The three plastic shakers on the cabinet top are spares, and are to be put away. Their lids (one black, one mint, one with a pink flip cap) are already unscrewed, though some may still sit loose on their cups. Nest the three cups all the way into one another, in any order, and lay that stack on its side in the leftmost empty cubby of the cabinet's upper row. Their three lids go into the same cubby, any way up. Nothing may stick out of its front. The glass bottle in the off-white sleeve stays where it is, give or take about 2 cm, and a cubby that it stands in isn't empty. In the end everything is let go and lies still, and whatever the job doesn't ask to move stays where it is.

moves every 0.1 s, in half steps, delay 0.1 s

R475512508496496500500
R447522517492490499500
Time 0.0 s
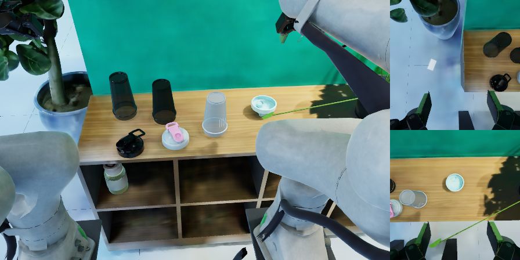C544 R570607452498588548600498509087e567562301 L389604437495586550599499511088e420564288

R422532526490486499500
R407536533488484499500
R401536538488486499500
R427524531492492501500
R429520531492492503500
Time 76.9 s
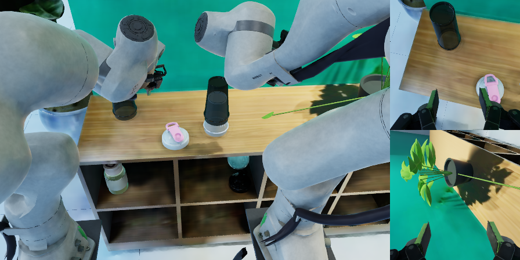C544 R577625450581550531456587476087e579541336 L457648444482584552595501532067e435551308

R560494540510510521500 L573534507508500499500
R560498542512510521500 L577532505508502499500
R569502550514512523500 L587538502510502499500
R556502539512510517500 L571530503508502499500
R558508539512510519500 L569536504510502499500
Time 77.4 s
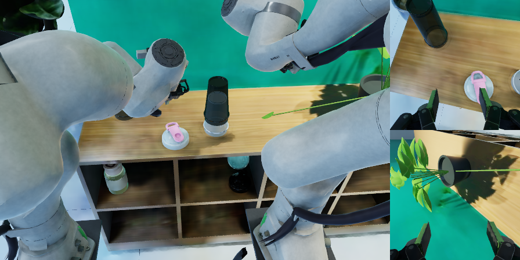C544 R589625460574560529441579487087e581542337 L471657443480580557595503530067e445554311

R558514543512512521500 L569542506510502499500
R565518546512512523500 L573548503510502499500
R556516539510510517500 L561538504510502501500
R551518529507508515500 L545536508510500499500
R540520520507506513500 L529532513510500499500
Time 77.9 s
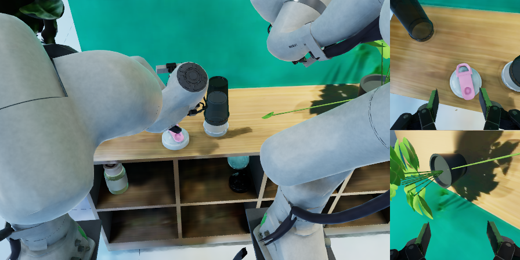C544 R599627467567568529430571496087e582541338 L482666442480578559596503529067e453557313

R536520515505506512500 L518530516510500499500
R531518511505504510500e515502507 L512526517510500499500
R527514509505502508500e515502505 L511518515512500499500
R521512508505502508500 L511512515512500499500
R513510507505500506500 L511508513512500499500
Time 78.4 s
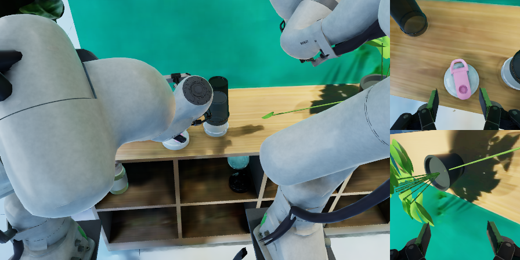C544 R606630470563572529424565501087e583541340 L484673442480578560596502529067e459560317

R511510507503500506500 L511506515512500499500
R509510507 L511506515512500499500
R511510507502500504500 L512506517512500499500
R507508505 L510500517512500499500
R502506504 L508494517512500499500
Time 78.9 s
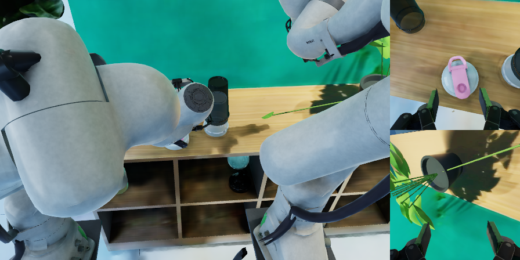C544 R608631471560575529421562503087e584541340 L485677442481578560596502529067e461561318

R500504502 L508490517510500499500
R498504500 L507488515510500499500
R498504500 L509488515510500499500
R498504498 L509488513510500499500
R496504498 L507490511508500499500
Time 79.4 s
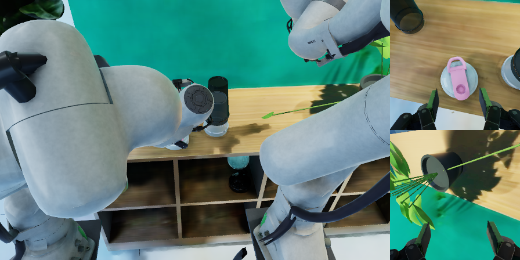C544 R609631471560574530422562503087e584541341 L485677442481577561596501529067e462562318

R496504498 L503494510506500501500
R496504498 L501496506
R498504496
R500502496
hold
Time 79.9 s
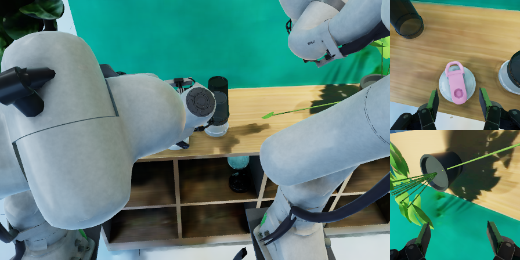C544 R609632471560574530422562503087e584541341 L486676444480574564596500529067e463564316

hold
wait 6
L498518502500490498500
L495536509502480500500
L494554517502480500500
L490562525502484502500
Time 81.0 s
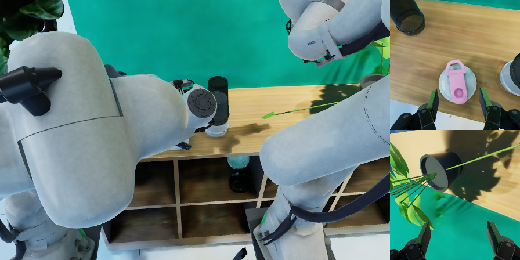C544 R609632471560574530422562503087e584541341 L485680444478575562594499534067e466566318

L489558531504490504500
L491552531506494503500
L495542527506498501500
L498534520506498501500
L499520514506498499500
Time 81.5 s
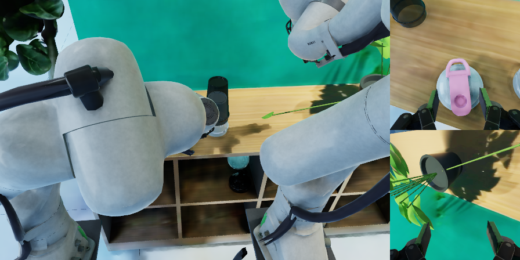C544 R609632471560574530422562503087e584541341 L483689448474575561592501538067e473570324

L503510510
L503502506
L505500506
L502500504
L502500504
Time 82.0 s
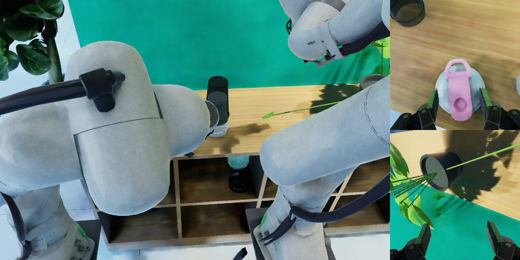C544 R608632471560574530421562503087e584541341 L483691448474575561592501539067e475573325

L502500504504500500460
L500498504504502502460
L502498502502502502460
L500496500500502502460
L502496496500502502466
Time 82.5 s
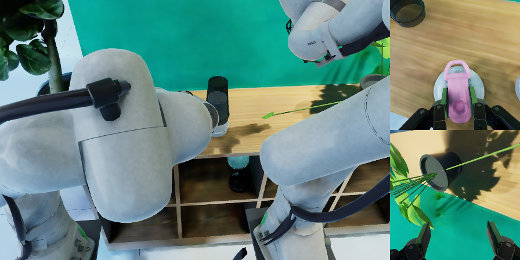C544 R608632471560574530421562503087e584541341 L483692449474573563592499539034e476574324

L500496496498502502467
L500496496498502500467
L500496496
L500496496
L500496496
L498496498
L498470496
L497446494
L499410486
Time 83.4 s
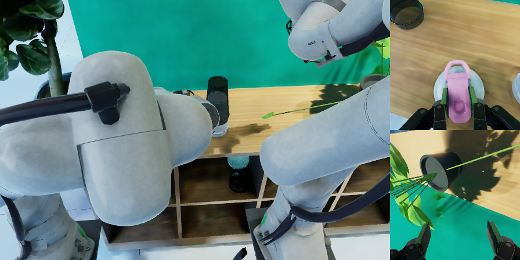C544 R609632471560574530421562503087e584541341 L484689450474573564592499538034e475574323

L498388474
L495420468492498501490
L491462469490500501490
L486500477490500501490
L481514490492500503490
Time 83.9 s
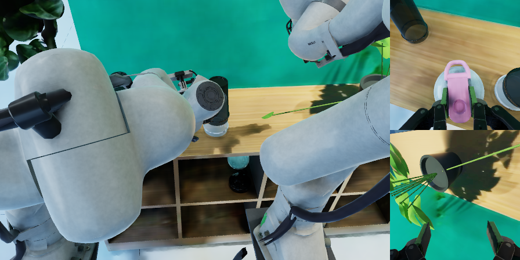C544 R609632471560574530421562503087e584541341 L486672448475572565592497538034e466569314

L482514496492498505490
L487512495492500503490
L492510497494500501490
L496508496
L498506498
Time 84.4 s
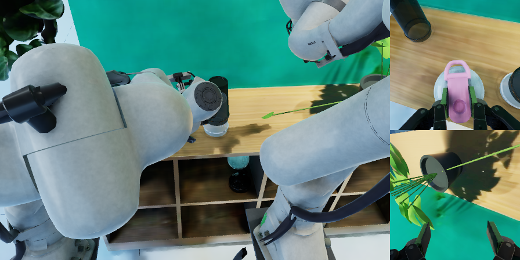C544 R609632471560574530421562503087e584541341 L484673447474573564593500538034e465567315

hold
hold
hold
L502496502
L502496502
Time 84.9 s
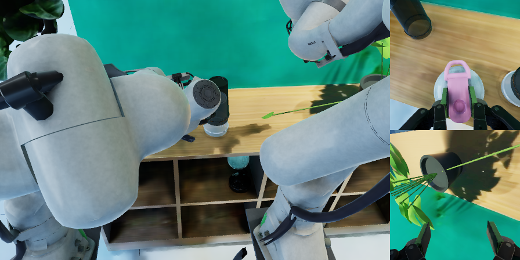C544 R609632471560574530421562503087e584541341 L484674447474574562592500538034e465565317

L502496502
L500498502
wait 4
L504486476502502502490
L509474451502506504490
L513468424502510504490
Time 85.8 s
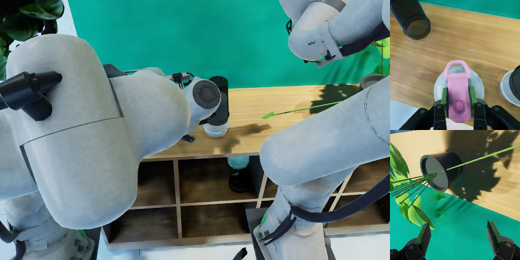C544 R609632471560574530422562503087e584541341 L485674446475574563593499537034e463565315

L513468406502512504490
L511472401502512504490
L507490401502510504490
L505504405502510504490
L504514411504508504490
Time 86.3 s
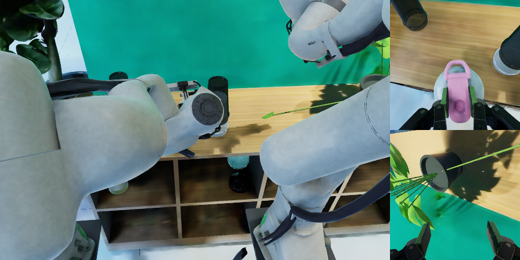C544 R609632471560574530422562503087e584541341 L489670429481574564596501527034e450563303

L498508440504504502490
L497524448504502502490
L497542452504502502490
L501562446504504502490
L500550460
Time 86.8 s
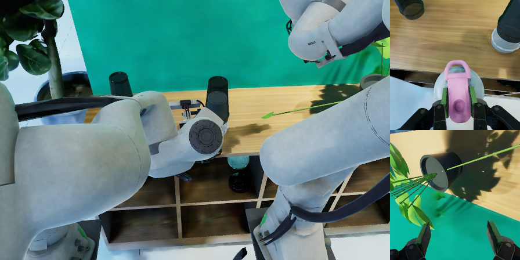C544 R609632471560574530422562503087e584541341 L491675415484574566598502521034e443564296

L501556466504502500490
L501562472504502500490
L505576469504502500490
L504562482
L505566485504500498490
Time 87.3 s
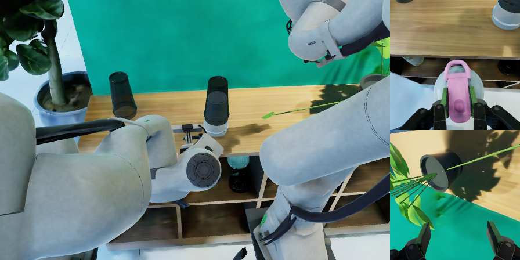C544 R609632471560574530422562503087e584541341 L491688407486573567599504517034e445568294

L511572487504502498490
L516586482504502498490e552572481
L515570489e542566480
L516574495506500499490
L518580496506502499490
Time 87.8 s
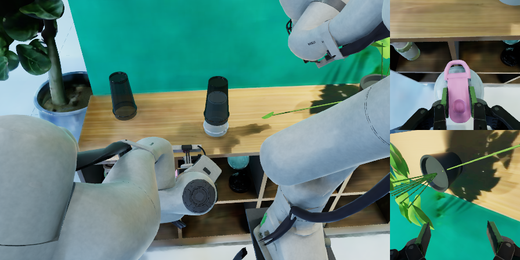C544 R609632471560574530422562503087e584541341 L491701402488573568599504513034e451576292

L518592494506502499490
L516576496
L516580500
L518586500504500496490
L518598498504500496490
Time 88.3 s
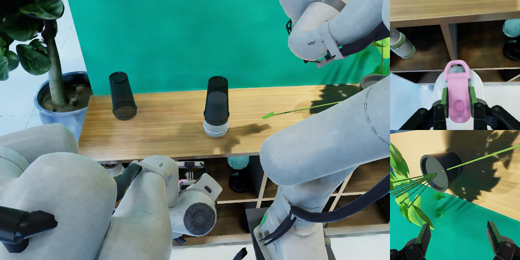C544 R609632471560574530422562503087e584541341 L492714400489571570599505510034e458587290

L514582501
L515586507504500498490
L519590510
L521602510504500496490
L519584508
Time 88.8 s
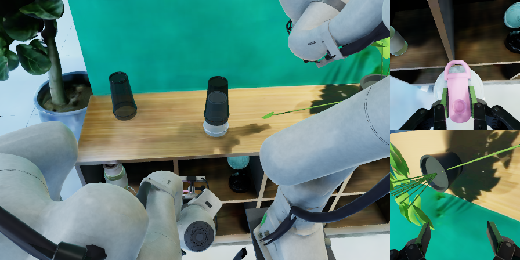C544 R609632471560574530422562503087e584541341 L493728400490570571600506508034e464600290

L524584520504498496490
L527586530503496494490
L531594535501496494490
L527578530499494494490
L530570543499494492490
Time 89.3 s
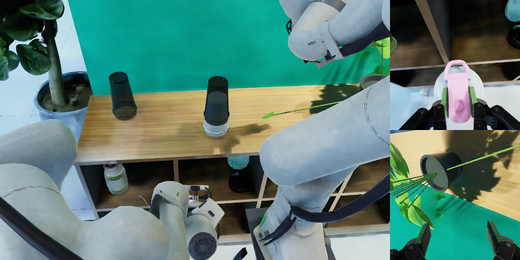C544 R609632471560574530422562503087e584541341 L496742405491568573600506507034e470615293

L537560555499492492490
L542558564499490490490
L537546551499490492490
L536540561499490492490
L535534569499490492490
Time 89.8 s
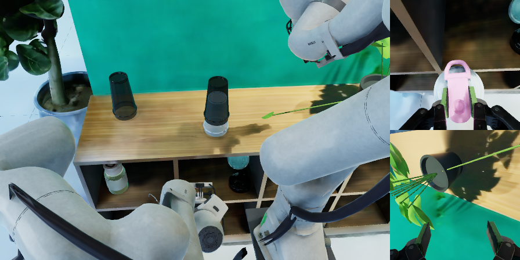C544 R609632471560574530422562503087e584541341 L501751416489567573599504511034e477626302

L536530579499490494490
L532526561499492494490
L526526566498492496490
L521528570498492498490
L517526569498492498490
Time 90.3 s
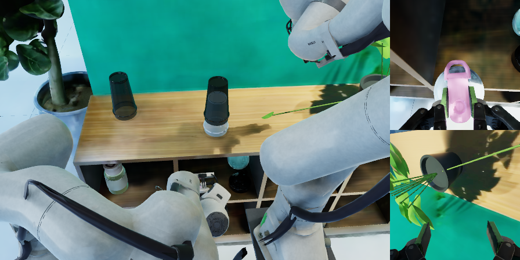C544 R609632471560574530422562503087e584541341 L503755430487567573599500517034e482632313

L511526577498490500490
L507526576498490500490
L508524562498490500490
L505522554498492502490
L506518544498492502490
